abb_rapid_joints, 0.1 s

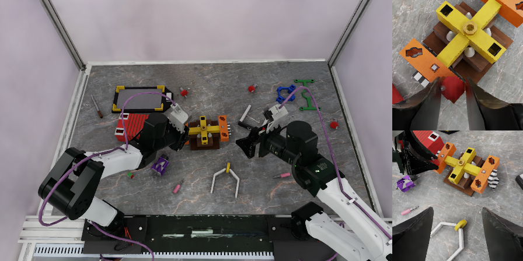R joints 28 44 34 -9 -14 13, 236 -124 213, 70 64 -31, 58 -77 -28, 60. L joints -31 86 34 21 11 7, 320 78 81, 63 -60 -49, -70 -72 -2, 28. Camera -172 6 956, 50 3 -86, 1 -100 -3
T_ROB_R: MoveAbsJ [28.3,44.4,33.8,-9.0,-13.6,12.5], vmax, fine, tool0;
T_ROB_R: g_MoveTo 59.8;
T_ROB_L: MoveAbsJ [-31.3,86.2,34.4,21.4,11.0,7.1], vmax, fine, tool0;
T_ROB_L: g_MoveTo 27.9;

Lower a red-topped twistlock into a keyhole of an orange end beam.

T_ROB_L: MoveAbsJ [-31.3,85.1,34.3,21.1,10.6,6.9], vmax, fine, tool0;
T_ROB_L: g_MoveTo 26.2;
